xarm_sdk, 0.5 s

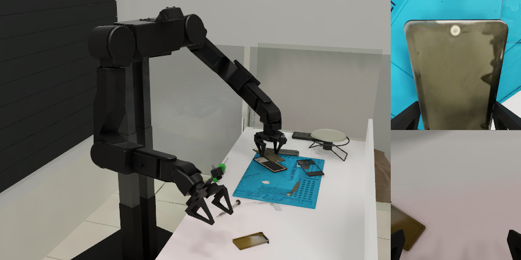R 607 -275 123, 84 -8 -53, 0 -99 15, 99. L 437 355 61, 1 0 -100, -49 -87 0, 69. Base. Camera 1217 -1219 797, -56 75 -34, 80 60 0
right.set_servo_cartesian([607.4, -275.0, 123.2, 163.9, -56.6, 13.8])
right.set_gripper_position(841)
left.set_servo_cartesian([437.0, 354.7, 61.5, -180.0, -0.6, -29.3])
left.set_gripper_position(583)
base.move(0.0, 0.0, 0.0)

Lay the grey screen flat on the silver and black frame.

right.set_servo_cartesian([607.4, -275.3, 123.2, 163.9, -56.6, 13.7])
left.set_servo_cartesian([438.3, 366.0, 39.8, -180.1, -0.8, -25.9])
left.set_gripper_position(465)
